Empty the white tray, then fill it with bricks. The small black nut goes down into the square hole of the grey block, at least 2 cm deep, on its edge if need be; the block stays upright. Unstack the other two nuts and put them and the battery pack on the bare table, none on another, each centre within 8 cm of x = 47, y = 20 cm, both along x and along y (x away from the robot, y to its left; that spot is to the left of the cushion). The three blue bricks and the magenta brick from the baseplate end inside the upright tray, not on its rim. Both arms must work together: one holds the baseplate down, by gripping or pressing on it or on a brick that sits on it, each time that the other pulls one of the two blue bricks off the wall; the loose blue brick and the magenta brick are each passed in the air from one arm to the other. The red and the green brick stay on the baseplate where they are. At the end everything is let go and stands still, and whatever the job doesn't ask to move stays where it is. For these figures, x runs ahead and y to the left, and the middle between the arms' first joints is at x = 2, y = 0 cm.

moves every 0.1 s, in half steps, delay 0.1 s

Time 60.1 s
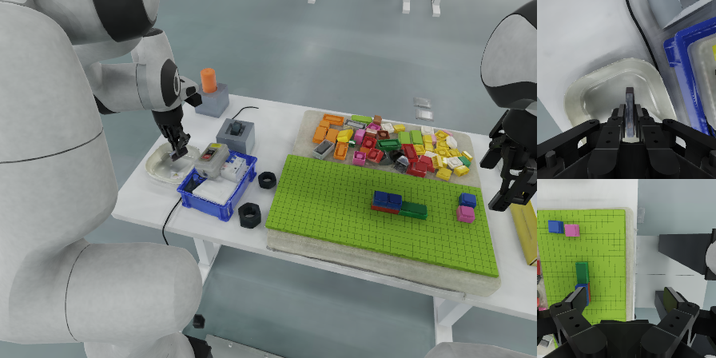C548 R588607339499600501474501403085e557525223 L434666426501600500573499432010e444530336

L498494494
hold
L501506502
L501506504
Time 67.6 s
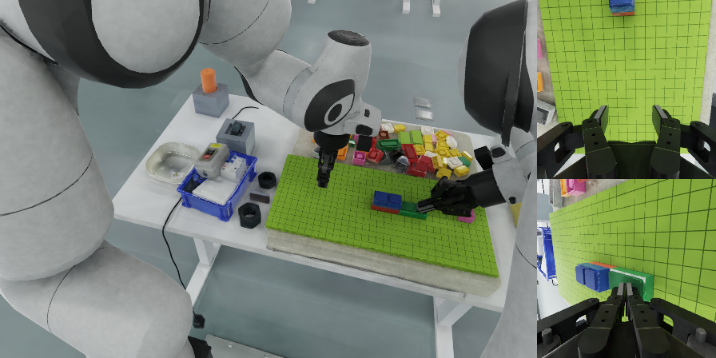C548 R589662372431570519567572482002e566533308 L535649386501600502473503404050e465522314

R503524503 L675506468494498502500
R503524503 L647512473495498504500
R503524503 L620518480493498504500
R503522503 L573526490493498504500
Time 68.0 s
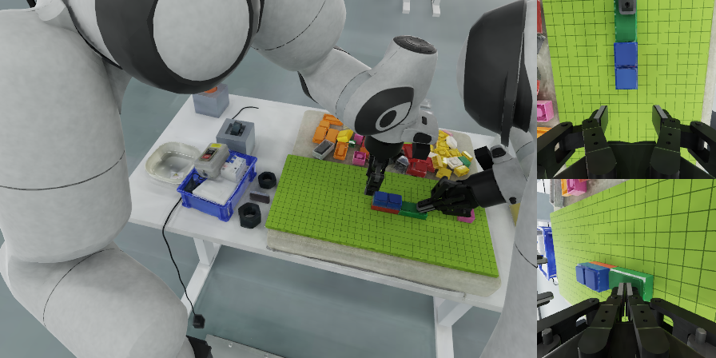C548 R589662372430569519567572482002e566534308 L560650380501600502474503403050e474527321

R503522503496498495499 L538530500494498502500
R503522503498498494499 L512524504
R503522503498498494499 L501512504
R503522501498500494499
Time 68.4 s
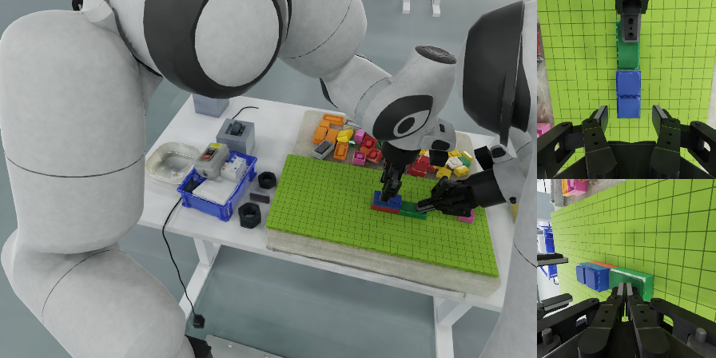C548 R589662372430569519567572483002e566534309 L566654379501600501475501403050e479531325

R503522501496500495499
R503522501496500495499
R503522501496500495499
R503522501496500495499
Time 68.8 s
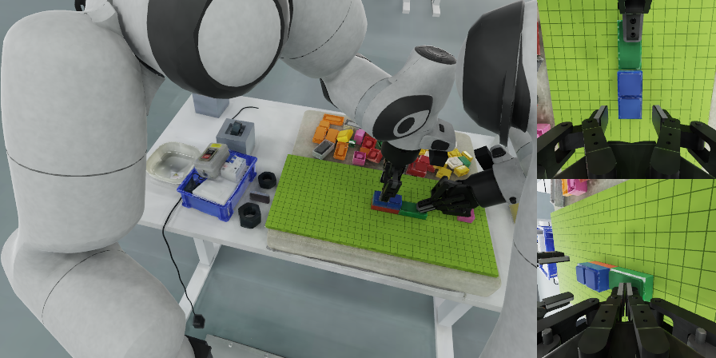C548 R589662372430569518567572483002e566534309 L567654380501600501475501403050e479531325

R503522501496500495499
R503522501496500495499
R503522501496500495499
R503522501496500495499
R503522501496500495499
R503522501496500495499
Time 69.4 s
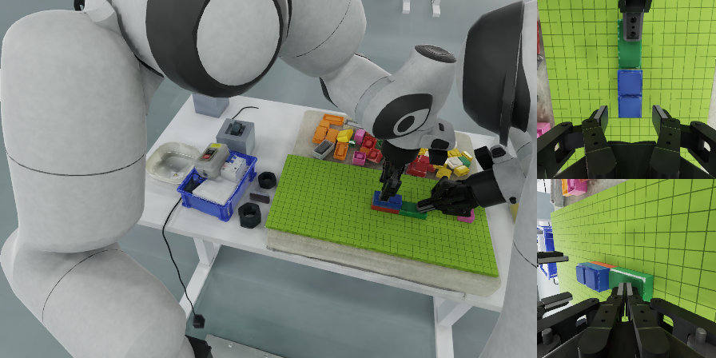C548 R589662372430569518567572483002e566534309 L566654379500600500476500403050e479531325

R503522501496500495499
R503522501496500495499
R503522501496500495499 L498510501
R503522501496500495499 L496518501498498501500
R503522501496500495499 L496534501
R503522501496500495499 L498546501
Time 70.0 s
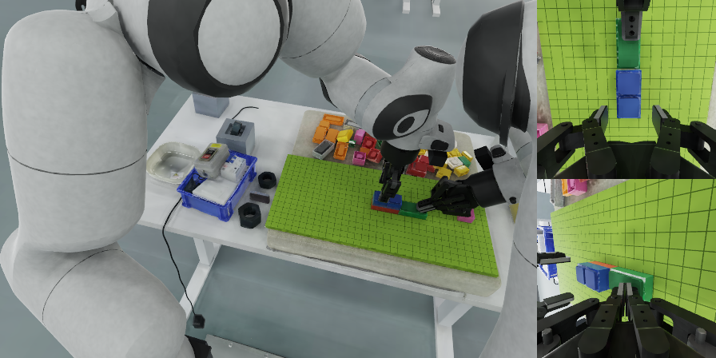C548 R589662372430569518567572483002e566534309 L566655379500600499476499403050e479532326

R503522501496500495499 L501542502
R503522501496500495499 L504534505
R503522501496500495499 L503520509
R503522501496500495499 L503508509506498498500
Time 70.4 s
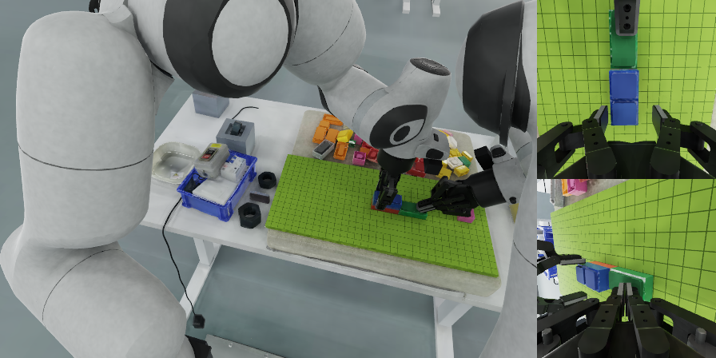C548 R589662372430569518567572483002e566534309 L565660378499600497476497403050e480533328

R503522501496500495499 L504502511506498498500
R503522501496500495499 L503500509506498498500
R503522501496500495499 L503500509506498498460
R503522501496500495499 L503502508506498498460
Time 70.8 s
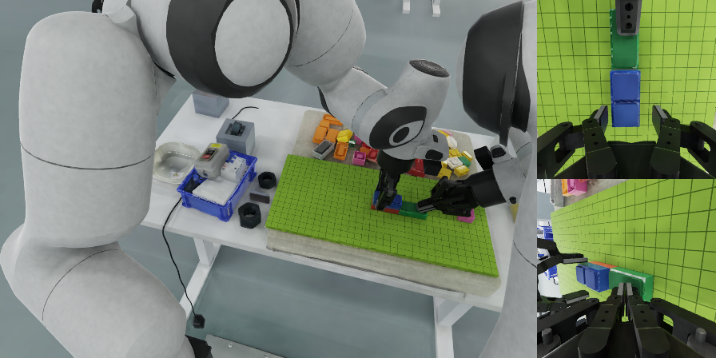C548 R589662372430569518567572483002e566534309 L566661379499600497475497403048e481534329

R503522501496500495499 L502502506504498499460
R503522501496500495499 L501502502504500499463
R503522501496500495499 L501504497502500499470
R503522501496500495499 L501504497502500499470
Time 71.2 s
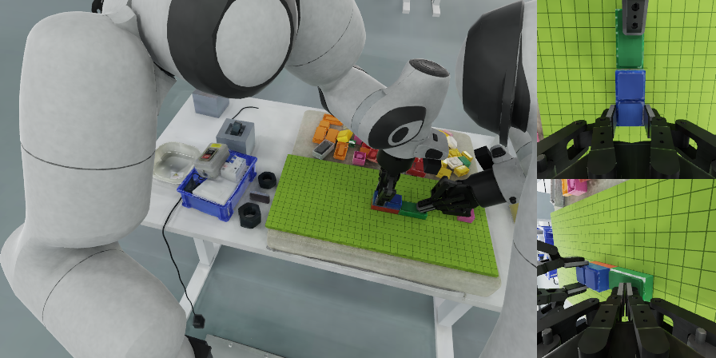C548 R589662372430569518567572483002e566534309 L566661380499600499476499403029e481534329

R503522501496500495499 L501504497502500499470
R503522501496500495499 L499504498
R503522501496500495499 L499504498
R503522501496500495499 L499504498
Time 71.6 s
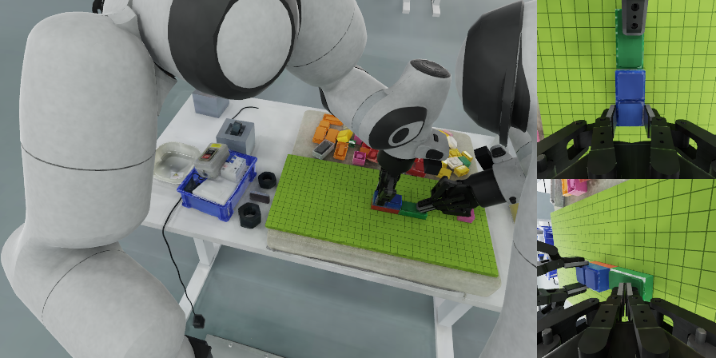C548 R589662372430569518567572483002e566534309 L566660380499600500476499403029e481534328

R503522501496500495499 L499504498
R503522501496500495499 L499502498
R503522501496500495499 L499500498
R503522501496500495499 L499490498
R503522501496500495499 L499480496
R503522501496500495499 L499462496
R503522501496500495499 L498446494
R503522501496500495499 L498434494
R502522499 L497424492
R501522497 L497432491
R501522497 L497448486
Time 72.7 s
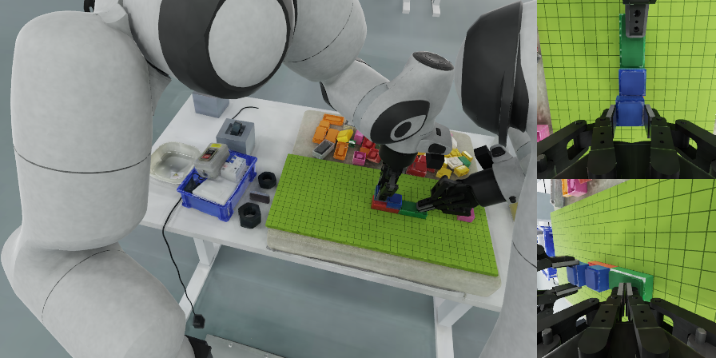C548 R590662373430569518567572483002e566534309 L566656381500600502476502403029e480532327

R501522497 L495468480494500500490
R501522497 L493482479492500501490
R501522497 L491486480492500501490
R501522497 L491486480492500503490
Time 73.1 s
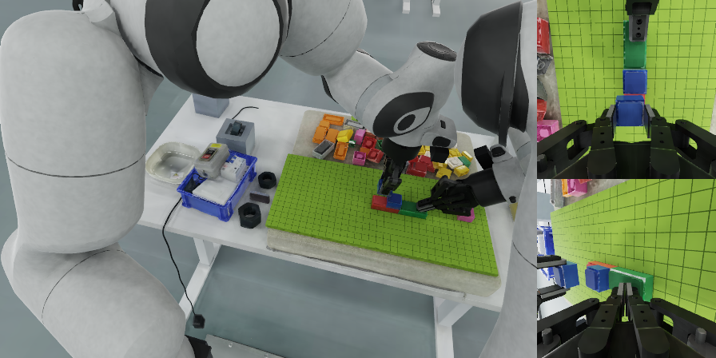C548 R590662373430569518567572483002e566534309 L567652381501600503476503403029e478531325

R501522497 L492486484494500502490
R501522497 L493486492
R501522497 L495490498
R501522497 L494496502
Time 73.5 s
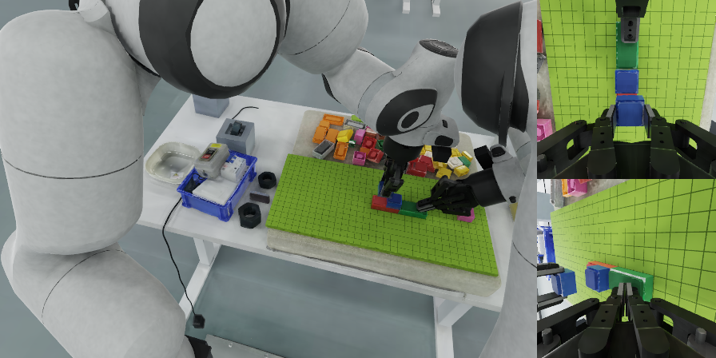C548 R590662373430569518567572483002e566534309 L566651379500600500477500403029e478530324

R501522497 L494502502
R501522497 L496504501
R501522497 L497504499
R501522497
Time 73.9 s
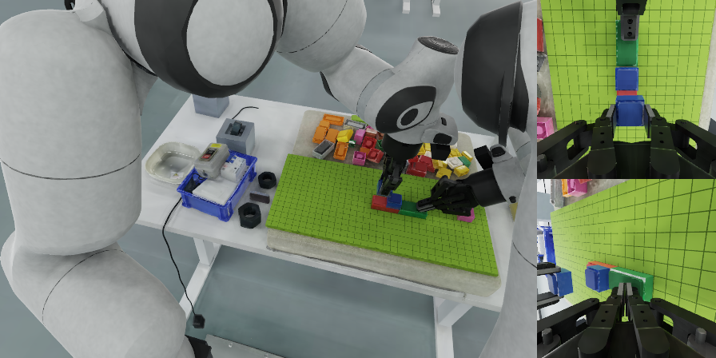C548 R590662373430569518567572483002e566534309 L566650379499600500476500403029e478530324

R501522497
R501522497
R501522497
R501522497
R501522497 L499492503
R501522497 L497482503
R501522497 L469482515499506498490
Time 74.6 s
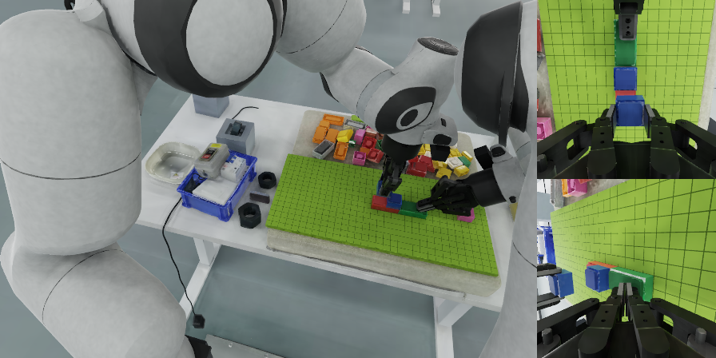C548 R590662373430569518567572483002e566534309 L566650379499600500476500403029e477530324

R501522497 L439482525500512500490
R501522497 L390488542500520500490
R501522497 L354494554500526500490
R501522497 L333496561502528499490
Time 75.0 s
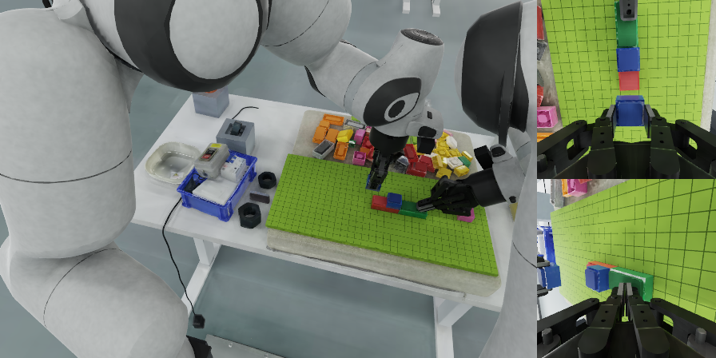C548 R590662373430569518567572483002e566534309 L557648383500600499470499405029e473527322

R501522497 L323496563502530499490
R501522497 L324494560504532499490
R501522497 L328492559504532499490
R501522497 L332492557504532499490
